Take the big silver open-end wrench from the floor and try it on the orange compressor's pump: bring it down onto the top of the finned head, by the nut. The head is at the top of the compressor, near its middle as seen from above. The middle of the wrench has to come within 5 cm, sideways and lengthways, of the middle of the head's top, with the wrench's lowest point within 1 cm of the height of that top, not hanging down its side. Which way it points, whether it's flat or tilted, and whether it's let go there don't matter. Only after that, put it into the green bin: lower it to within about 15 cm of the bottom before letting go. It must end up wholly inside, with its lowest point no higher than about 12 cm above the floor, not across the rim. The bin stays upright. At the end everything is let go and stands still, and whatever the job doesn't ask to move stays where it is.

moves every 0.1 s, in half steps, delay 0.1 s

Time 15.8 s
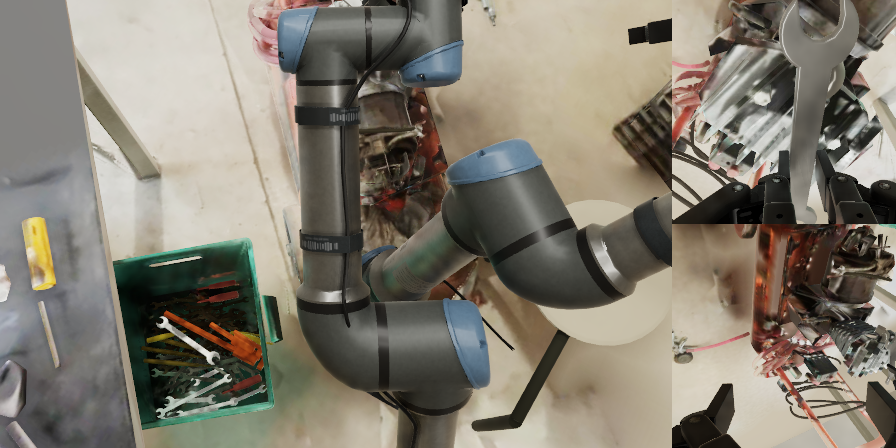C575 R607724376446579529417458463087 L513751401478594528434507425019

L508512509
L503508505
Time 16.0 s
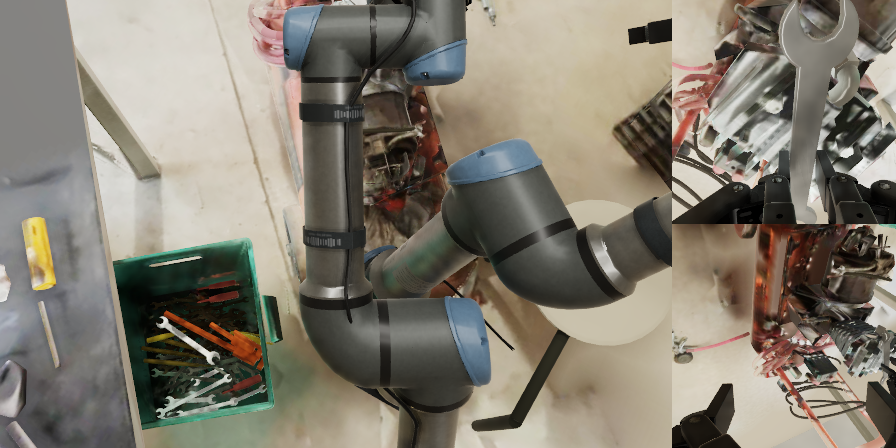C575 R607724376446579529417458463087 L514752402479594528434507425019

hold
hold
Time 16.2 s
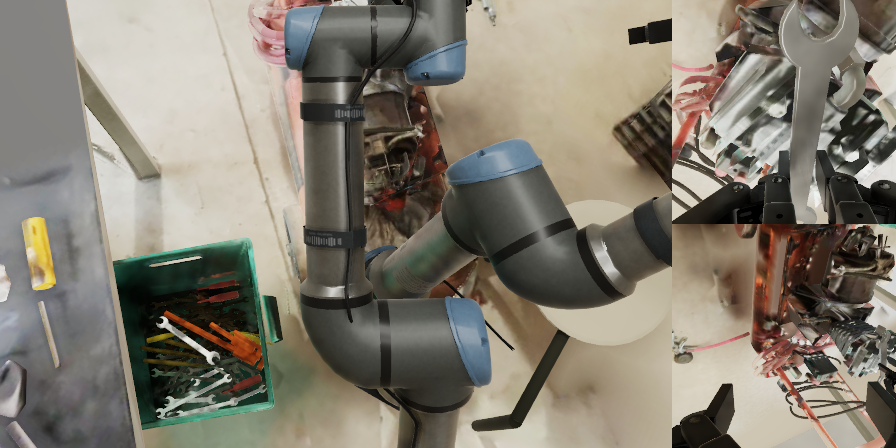C575 R607724376446579529417458463087 L515753403479593528433507426019

L499500498
L499502498
L500506500
L500506500
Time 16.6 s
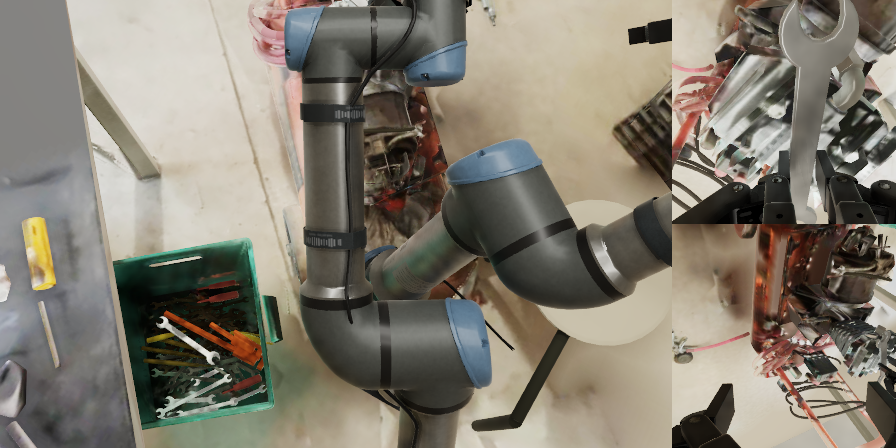C575 R607724376446579529417458463087 L515753402479593529433507426019

L500506500
hold
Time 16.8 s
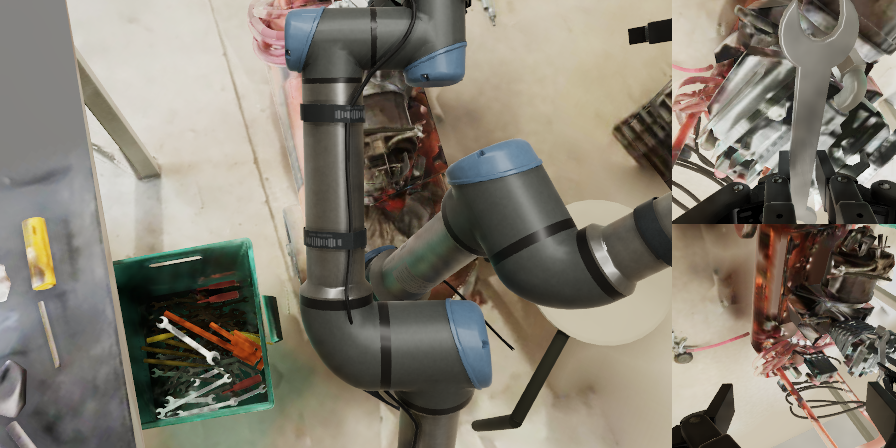C575 R607724376446579529417458463087 L515754403479593528433507426019

L500502500
L500504500
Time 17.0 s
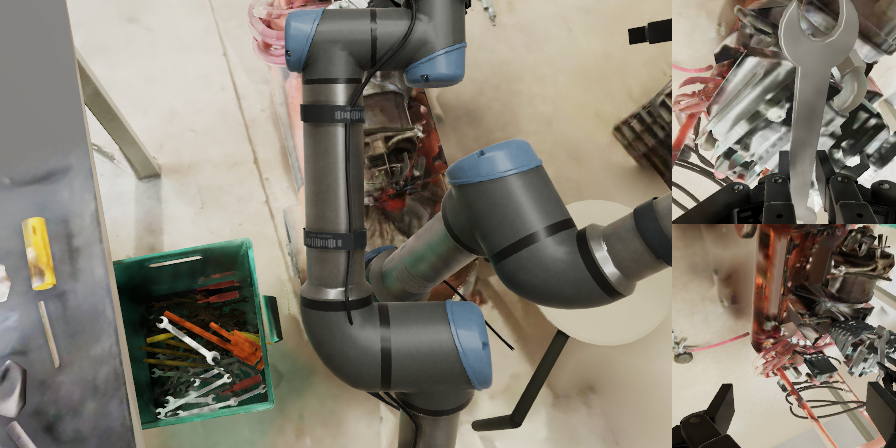C575 R607724376446579529417458463087 L515754403479593529433507426019

L500506500
L500506500
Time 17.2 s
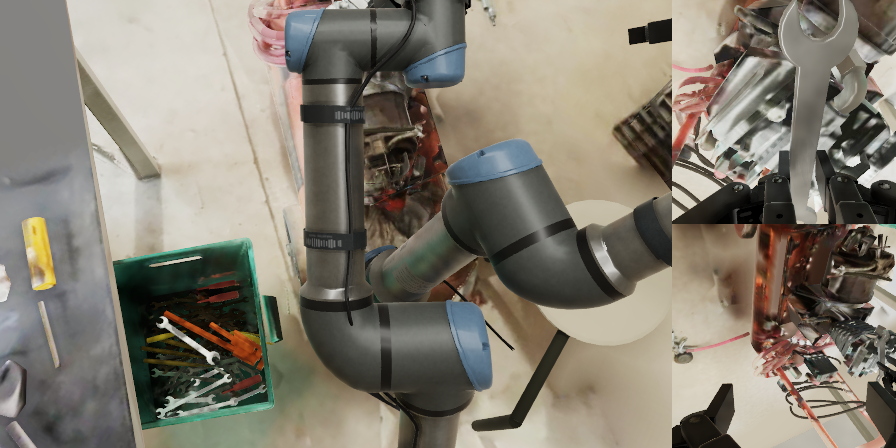C575 R607724376446579529417458463087 L515754403479593529433508426019

L500506500
L499506498
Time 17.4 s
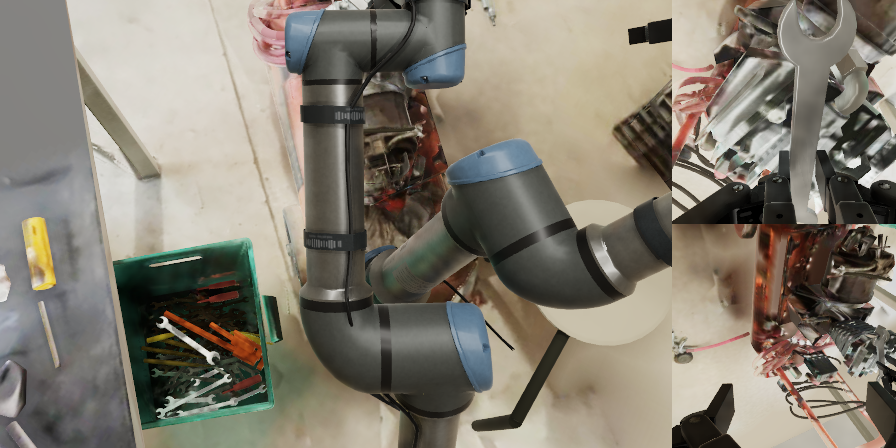C575 R607724376446579529417458463087 L515755403479593529433508426019

L499508498
L499506498
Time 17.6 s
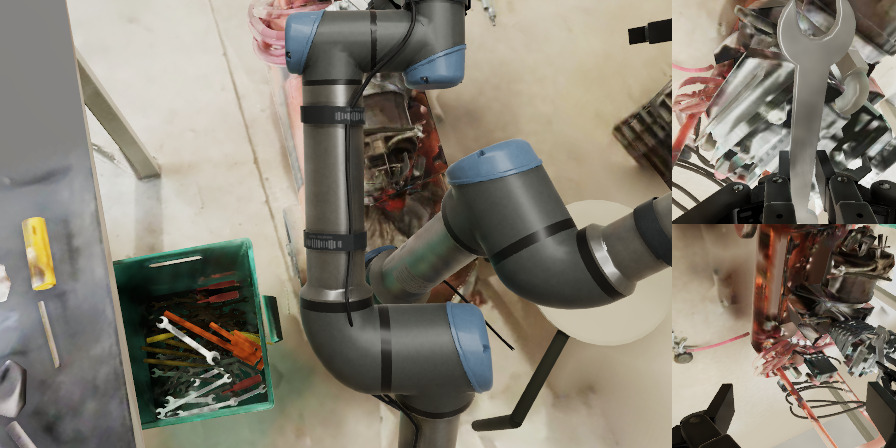C575 R607724376446579529417458463087 L515755403479593529433508426019

L500500500
hold
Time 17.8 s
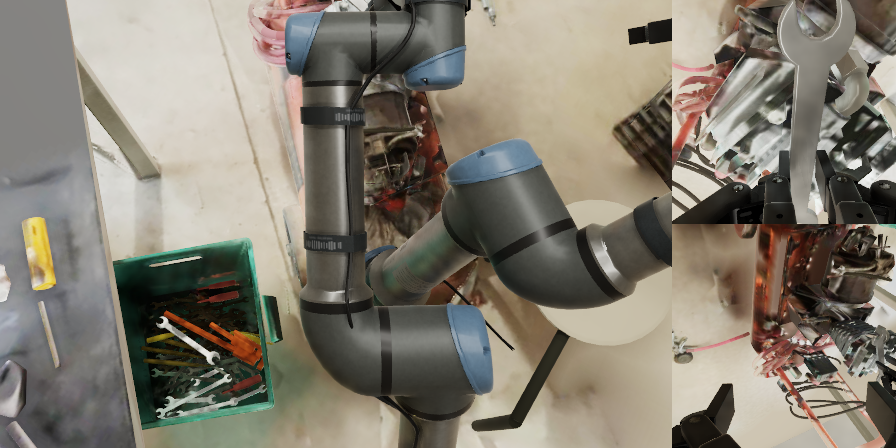C575 R607724376446579529417458463087 L515755402479593529433508426019

hold
L499504503
